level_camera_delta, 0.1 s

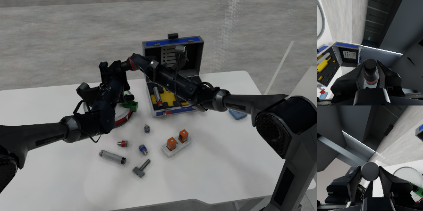R -52 424 540, -84 -14 53, 15 87 47, 46. L -112 441 529, 13 0 99, -27 -96 4, 30. Camera 723, 1 76 65, 100 -2 0

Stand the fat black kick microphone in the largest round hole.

R500500500500500500456 L500500500500500500470
